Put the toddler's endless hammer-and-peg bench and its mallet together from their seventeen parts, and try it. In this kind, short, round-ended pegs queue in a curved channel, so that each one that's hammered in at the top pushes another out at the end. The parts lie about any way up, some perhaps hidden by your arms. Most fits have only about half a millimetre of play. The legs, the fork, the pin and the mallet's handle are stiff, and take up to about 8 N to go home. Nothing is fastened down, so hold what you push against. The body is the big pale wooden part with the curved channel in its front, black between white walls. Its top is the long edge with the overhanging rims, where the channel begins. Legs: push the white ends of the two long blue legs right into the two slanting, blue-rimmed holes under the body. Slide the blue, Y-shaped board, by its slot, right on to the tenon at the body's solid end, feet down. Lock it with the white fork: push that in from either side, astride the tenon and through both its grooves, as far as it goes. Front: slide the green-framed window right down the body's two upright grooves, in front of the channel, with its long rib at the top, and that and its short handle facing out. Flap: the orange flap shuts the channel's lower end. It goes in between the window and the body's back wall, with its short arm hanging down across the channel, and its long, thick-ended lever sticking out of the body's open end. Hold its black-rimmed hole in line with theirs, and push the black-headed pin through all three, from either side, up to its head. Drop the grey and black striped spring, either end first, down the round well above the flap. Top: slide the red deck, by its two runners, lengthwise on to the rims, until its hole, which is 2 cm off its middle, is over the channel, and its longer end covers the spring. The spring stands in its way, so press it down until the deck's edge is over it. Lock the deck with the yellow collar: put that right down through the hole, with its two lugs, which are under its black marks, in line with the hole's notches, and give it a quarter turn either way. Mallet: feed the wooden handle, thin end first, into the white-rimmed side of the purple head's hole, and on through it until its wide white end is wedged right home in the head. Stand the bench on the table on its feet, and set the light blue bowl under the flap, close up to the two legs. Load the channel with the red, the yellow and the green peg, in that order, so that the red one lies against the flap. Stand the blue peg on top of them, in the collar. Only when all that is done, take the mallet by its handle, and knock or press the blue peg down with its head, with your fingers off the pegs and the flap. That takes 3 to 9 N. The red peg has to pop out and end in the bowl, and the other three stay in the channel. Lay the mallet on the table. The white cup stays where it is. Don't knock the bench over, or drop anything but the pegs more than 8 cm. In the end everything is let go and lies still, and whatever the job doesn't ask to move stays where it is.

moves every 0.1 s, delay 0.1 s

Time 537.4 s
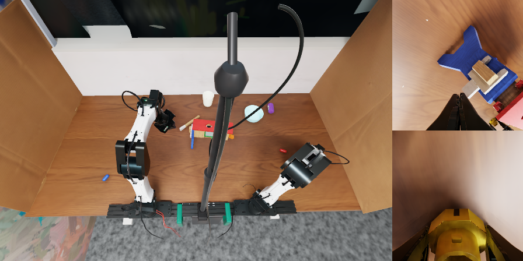C557 R629751333500600501485501401040 L477707385545587520562454564000

R501501498499499500487
R501501498499499500487
R501501498499499500487
hold
hold
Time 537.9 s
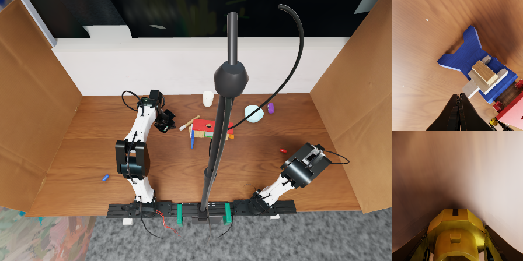C557 R629751333500600501486501401040 L477707385545587520562454564000

hold
hold
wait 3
R499487501501500500490 L514488505502496493540
R498473502502500501490 L528477510503492486540
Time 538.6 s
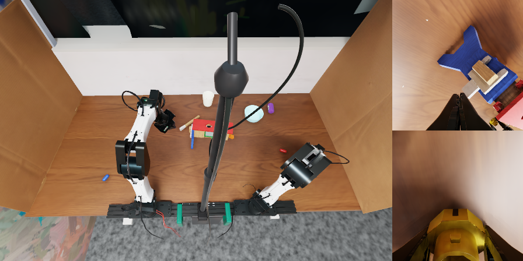C557 R629751333500600500486500401040 L477707385545587520562454564016

R499465526510495499490 L543462513505491480540
R506458555522490493490 L552450511506492476519
R505454581532485490490 L555438507508495473510
R495454594537480491490 L555431501508497471500
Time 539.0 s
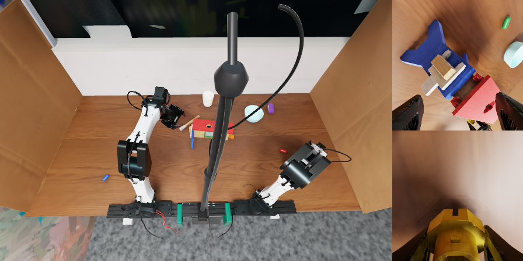C557 R629746338500600506492506401040 L491698392558576531547438563057

R484453597538477494490 L553425493507500471500
R477451594537475495490 L552424487506502472500
R469446591537474496490 L545429483505504475500
R463441588537473496490 L539434479504506477500
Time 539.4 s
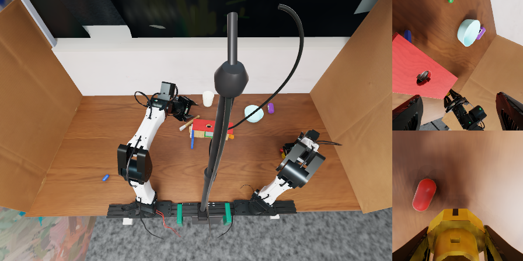C557 R625740364502593536515536408040 L507679393575555537530422555057

R454436582537472497490 L530442479505506482500
R448432577537471498490 L525448480507507486500
R441428569536469499490 L516461483506505490500
R436427562535468500490 L508471487504503493500
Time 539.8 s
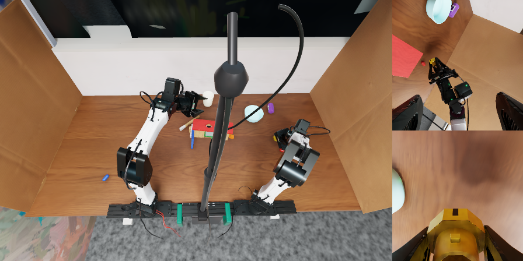C557 R613730386493578562537560429040 L516668390583543536522416549057

R430424554535467500490 L503478489503502495500
R426421548535466500490 L502481490503502496500
R421419538534465500490 L502481490503502496500
R418418530534465500490 L502481490503502496500
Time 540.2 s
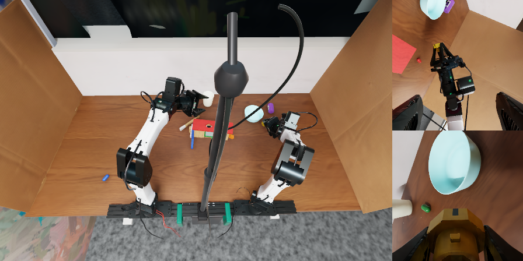C557 R595718402474558577554575462040 L516667390584541535521416549057

R416416520534464500490 L501483490503502497500
R414416511533464500490 L501489493
R413418500533463500490 L501496497
R412419492532462500490
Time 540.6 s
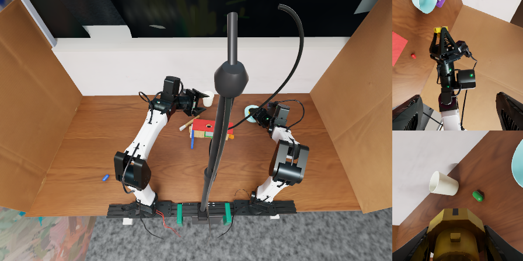C557 R573703410450536579560580501040 L516662387586538535519414547057

R413422482532462500490 L500502501
R415424474532461500490 L500502501
R418426465531462500490 L500502501
R421430458530462500490 L500502501
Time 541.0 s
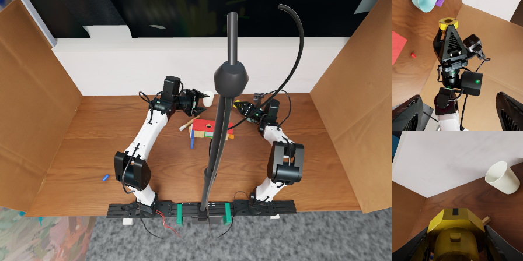C557 R550689408427516566553574541040 L516662387586538535519414546057

R428435454529465500490 L500502501
R435440452527467499490 L500502501
R447447455523472499490 L500502501
R456451459521477499490 L500502501
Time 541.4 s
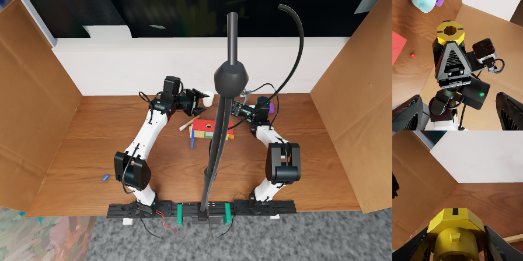C557 R532679400411503546537562569040 L516662387586538535519414546057

R470456468518483500490 L500502501
R480461474514488500490 L500502501
R487465479511491500490 L500502501
R488467480510491500490 L500502501
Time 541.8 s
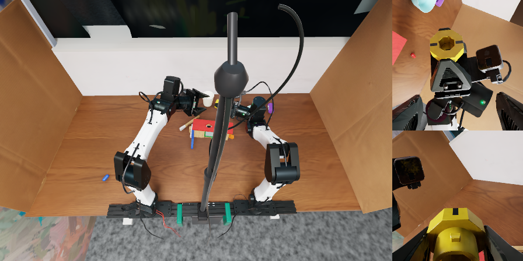C557 R527676397408500539532558575040 L516662387586538535519414546057

R488467480510491500490 L500502501
R488467480510492500490 L500502501
R490471483509493500490
R494482489505496500490
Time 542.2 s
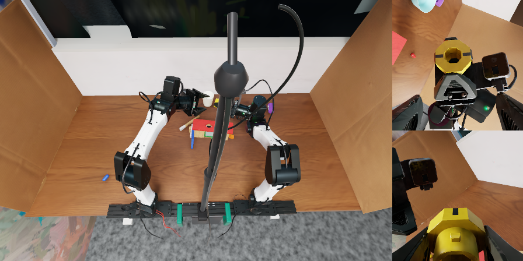C557 R525669393406497534528552581040 L516662387586538535519414546057

R498495496
hold
R500502501
R500502502
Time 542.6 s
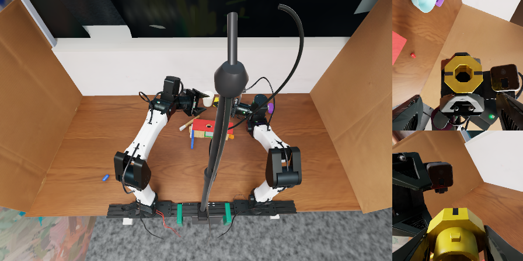C557 R524667391405497532526550582040 L516662387586538535519414546057

R500502502
R500502501
R500502501
R500502501
R500502501
R500502501
R500502501
L509503504
L518505507500498500500
L524508509
L523508509
L518507509
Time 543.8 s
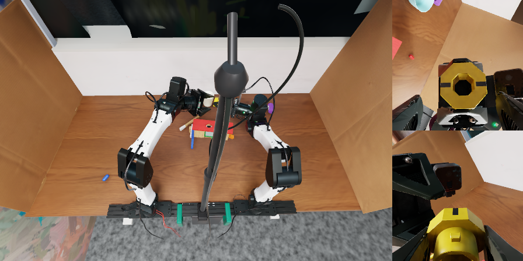C557 R524667391405497532526550582040 L524665389586538535520413546057

L516504510
L509498507
L504495504
L500492502
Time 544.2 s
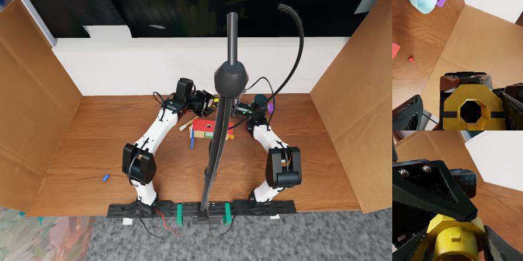C557 R524667391405497532526550582040 L527668391585539535520414548057

L500492502
L500492501
L500492501
L500494501
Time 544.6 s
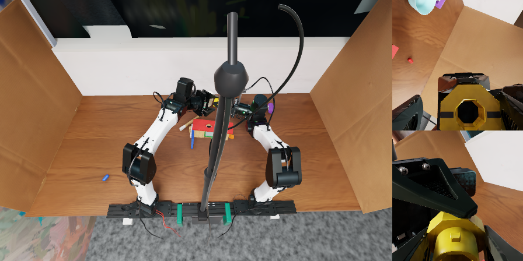C557 R524667391405497532526550582040 L527667392585539536519414547057

L500497500
L500498500
hold
L500499500500500500469
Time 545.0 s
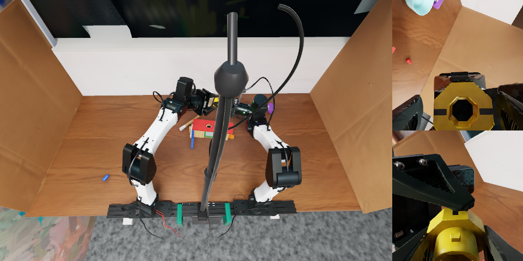C557 R524667391405497532526550582040 L527666392585538537519414547057

L500500499500500500469
L500500499500500500484
L500501499500500500487
L500500499500500500487
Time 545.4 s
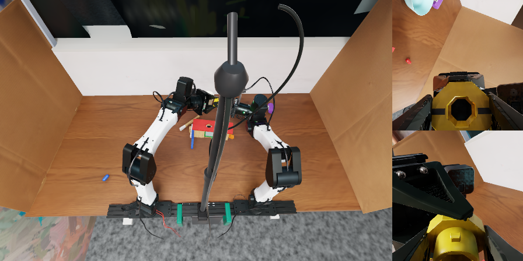C557 R524667391405497532526551582040 L527666392585538537519413547040

L500500499500500500487
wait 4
R500501500500500500514
R500501500500500500512
R500501500500500500509
hold
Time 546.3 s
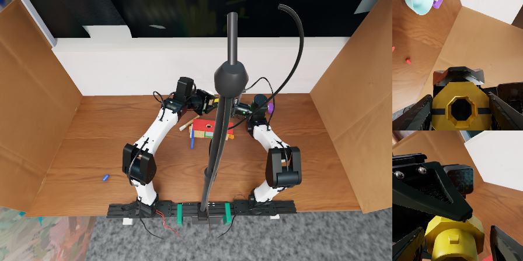C557 R524667391405497532526551582052 L528666392585538537519414547040

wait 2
R516500492498498501500 L499501501
R532501485495497501500 L499501501
R535506490481500504500 L499502501
R532506497470503507500 L499502501
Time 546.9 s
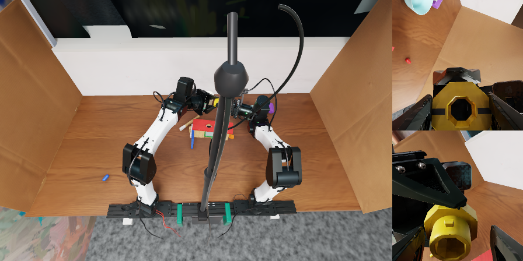C557 R531670391406498533526556579052 L528666392585538537519413546040

R519504501466504509500 L499502501
R518506509464507510500
R514506512465508510500
R512504512466508509500
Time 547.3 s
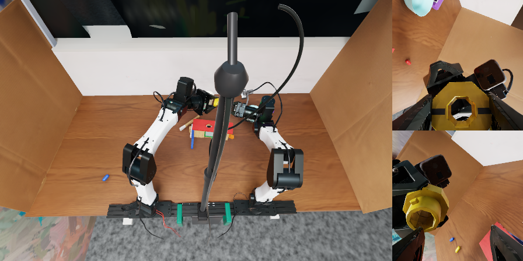C557 R534675392407504536522585548052 L528666392585538537519413546040

R510503513466508509500
R509501513467509509500
R508502513467509508500
R508504512467509508500
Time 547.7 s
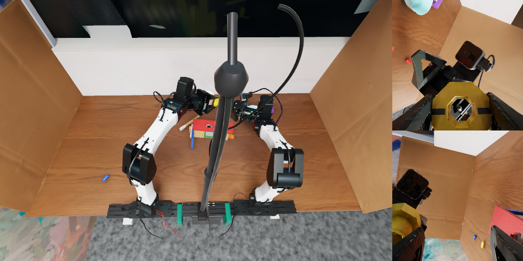C557 R535681394409514540518598507052 L528666392585538536519413546040

R507503510468509508500 L499502503501499502490
R507504508468510508500 L497504505503498503490
R506504506468510508500 L497511509510496512490
R506504505468510508500 L496520513517495520490
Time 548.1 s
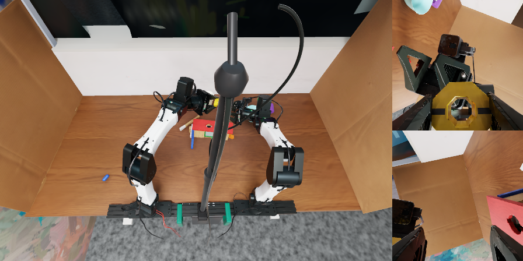C557 R537687394412524541510594467052 L528667392584538537520413545040

R506504504468511507500 L496527514522495529490
R506504503467511507500 L497531513525496534490
R506504501468511506500 L496532512526498537490
R505504500469511506500 L493530512526499539490
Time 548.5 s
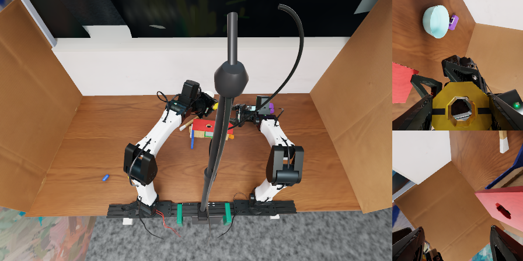C557 R538693393415536538500573432052 L528675393571552547543415529040

R505502498473511505500 L490529510524500540490
R504500498475510505500 L489527508522501541490
R502497497481507504500 L487522506521502541490
R501495498486505503500 L486517506521503541490
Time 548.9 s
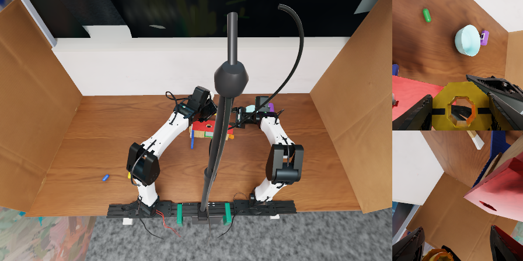C557 R539698390417545534490548413052 L527685391551566556573433513040

R500492500493502502500 L485511506521505540490
R500490503 L484508505520506541490
R499489504 L483506503519506541490
R499489503 L484504502518507540490
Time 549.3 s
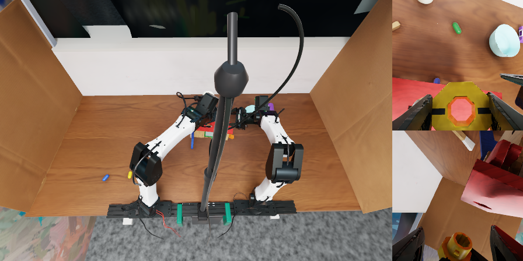C557 R539698389418547533488542410052 L524690389530572563593463497040

R499489502 L486503500515506536490
R499489502 L488506499512505533490
R499490502 L492519499507503523490
R499493501 L495529499504501514490
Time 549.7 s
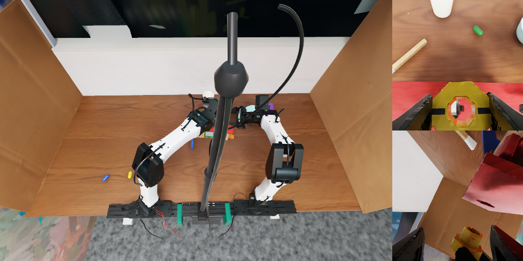C557 R539697390418547533488543410052 L523692387516570570599491487040

R499496500 L495526500502500509490
R499498499 L495516500501500508490
L497504502502500506490
L497502502502499505490
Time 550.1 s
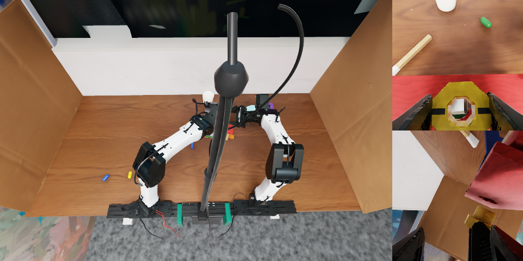C557 R539696390418546533488543411052 L522698387513571569599495486040

L497502502502499505490
L498502502502499505490
L498503502502499504490
L499502501
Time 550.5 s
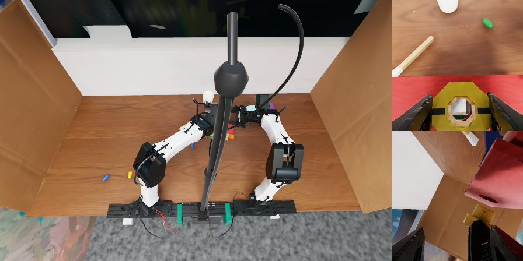C557 R539696390417546533488543411052 L522698387511570570599498487040

hold
hold
hold
hold
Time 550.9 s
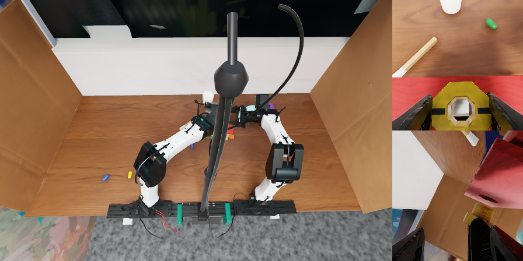C557 R539696390417546533488543411052 L522698387509570571599500487040

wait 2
L499505501
L498509502499500500490
L497509501
L497507501
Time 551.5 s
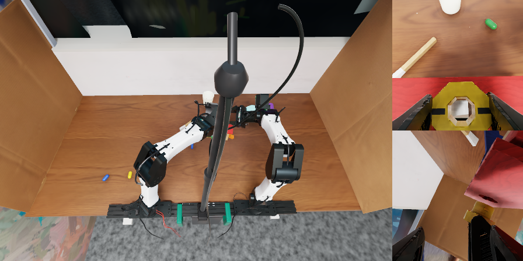C557 R539696390417546533488543411052 L522700388509570571599500487040

L498504501
L499503500
L499503500
L498503500
L499502500
hold
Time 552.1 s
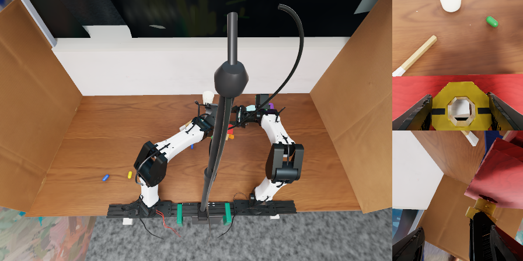C557 R539696390417546533488543411052 L522701387509570571599500487040

hold
hold
hold
hold
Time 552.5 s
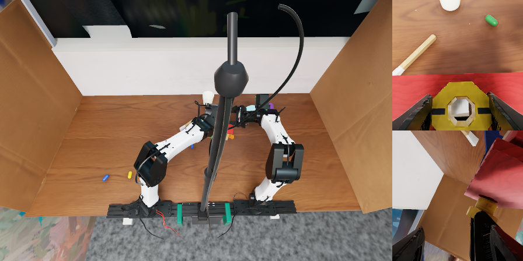C557 R539696390417546533488543411052 L522701387510570570599500487040

L498499501
L498499502
L498499501
hold
hold
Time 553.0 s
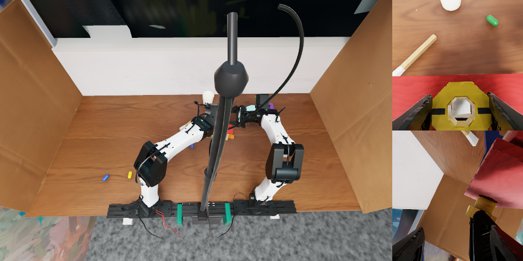C557 R539696390417546533488543411052 L521701388509571570599500487040

hold
L501503499501500500490
L501508499
L501507498
L500503498
hold
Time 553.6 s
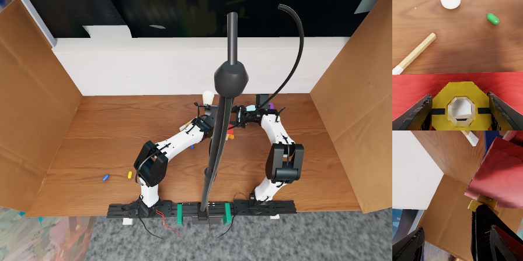C557 R539696390417546533488543411052 L521703388510570570599500487040

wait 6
L500502500502500500490
L500506499
L500508499
L501506499
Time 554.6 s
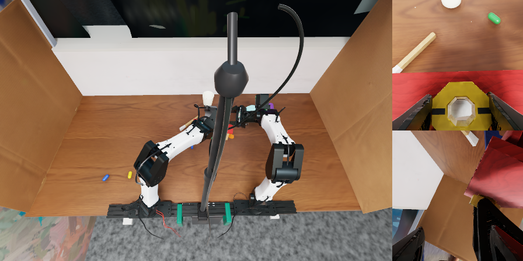C557 R539696390417546533488543411052 L521706388509569571599500488040

L501503498
L501503498
L500503497
L500503497
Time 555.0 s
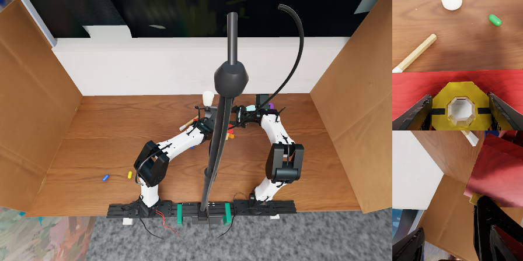C557 R539696390417546533488543411052 L521705388509568572599500488040

L500503497
L500503497
L500503498
L501503498
L501503498
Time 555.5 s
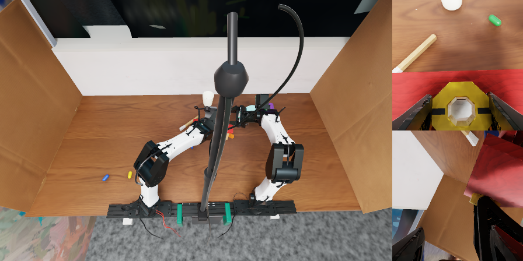C557 R539696390417546533488543411052 L521706388509568573599500488040

L500503498
L500503498
L501503498
L500503498
L500502499
L500502499
L500502499
L500502499
L500502499
L500502499
L500502499
L500502499
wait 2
L501502499495500500514
L501503499491500500500
L504502500492502500496
L509501503496505500488
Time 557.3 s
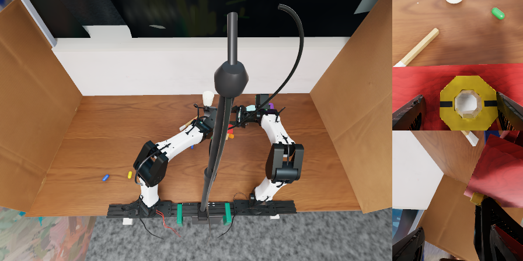C557 R539696390417546533488543411052 L520706386509573568599500487047

L512500502499515502494
L514500501500525503500
L514501498500534502500
L514501495501540501500
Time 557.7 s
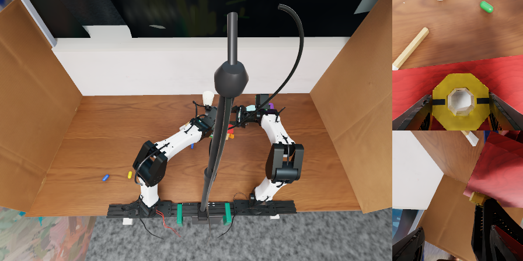C557 R539696390417546533488543411052 L522706387519574565596501471041

L514501492501543501500
L513501491502545501500
L512500491502545501500
L512500490503545500500
